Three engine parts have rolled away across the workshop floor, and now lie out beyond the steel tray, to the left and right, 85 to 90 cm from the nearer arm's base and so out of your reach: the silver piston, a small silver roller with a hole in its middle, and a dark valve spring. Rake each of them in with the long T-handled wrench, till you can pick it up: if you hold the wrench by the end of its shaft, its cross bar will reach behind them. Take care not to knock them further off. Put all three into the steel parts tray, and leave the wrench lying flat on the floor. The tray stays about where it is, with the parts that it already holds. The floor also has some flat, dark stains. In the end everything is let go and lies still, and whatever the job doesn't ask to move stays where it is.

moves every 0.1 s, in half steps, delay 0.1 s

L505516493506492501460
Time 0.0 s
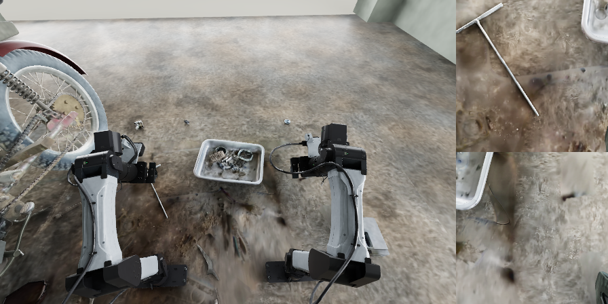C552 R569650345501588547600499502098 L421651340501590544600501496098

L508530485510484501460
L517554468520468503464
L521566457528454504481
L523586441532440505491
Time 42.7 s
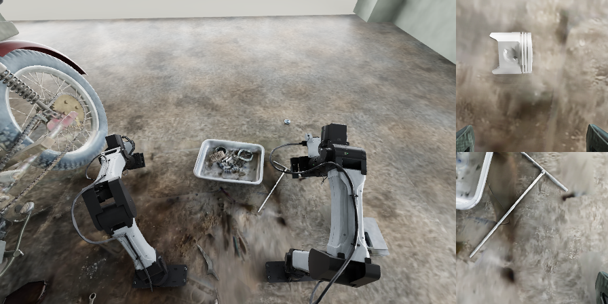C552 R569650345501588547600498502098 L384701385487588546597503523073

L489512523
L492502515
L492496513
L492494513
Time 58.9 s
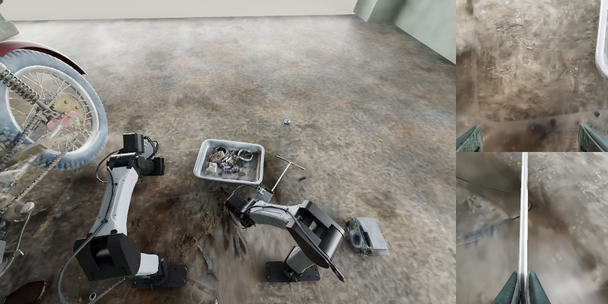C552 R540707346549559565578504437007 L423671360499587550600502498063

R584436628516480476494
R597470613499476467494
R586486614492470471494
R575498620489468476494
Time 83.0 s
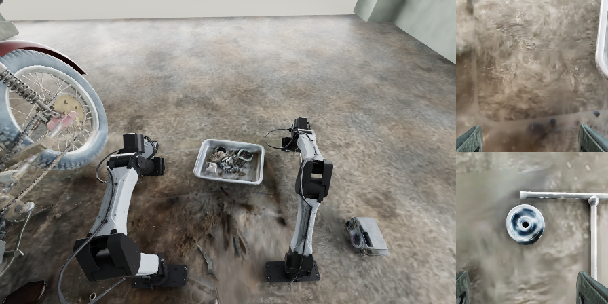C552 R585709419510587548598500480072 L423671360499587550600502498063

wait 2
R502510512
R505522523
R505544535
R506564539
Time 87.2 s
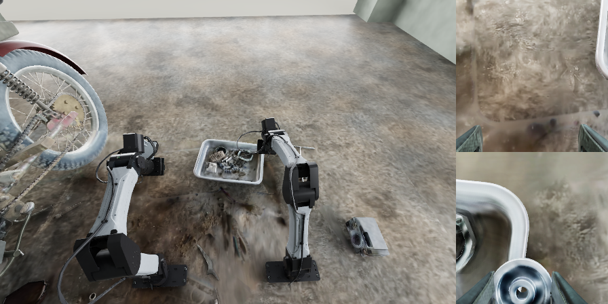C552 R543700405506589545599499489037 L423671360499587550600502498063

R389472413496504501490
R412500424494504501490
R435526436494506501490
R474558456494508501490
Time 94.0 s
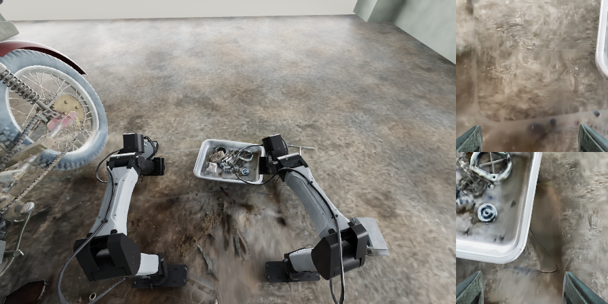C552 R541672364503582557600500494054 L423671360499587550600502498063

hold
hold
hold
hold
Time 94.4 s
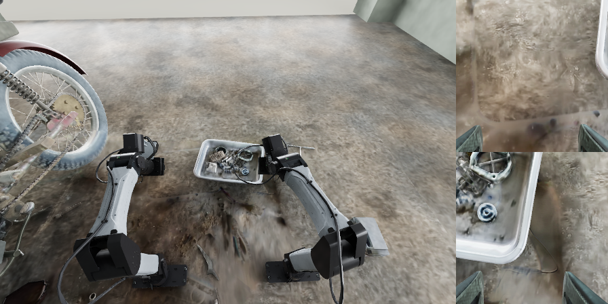C552 R541672364503582557600500494054 L423671360499587550600502498063

hold
hold
hold
hold
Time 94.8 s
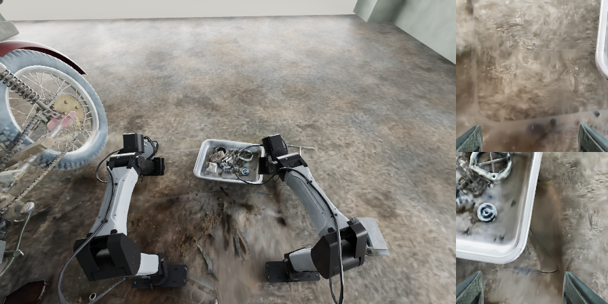C552 R541672364503582557600500494054 L423671360499587550600502498063

hold
hold
hold
hold
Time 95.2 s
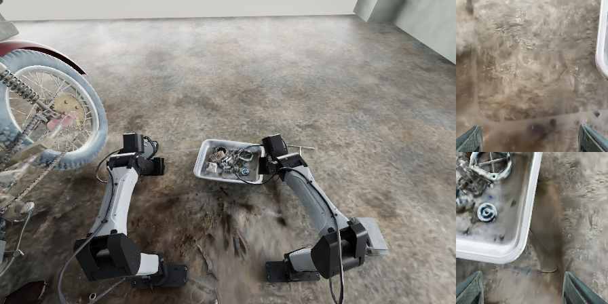C552 R541672364503582557600500494054 L423671360499587550600502498063

done
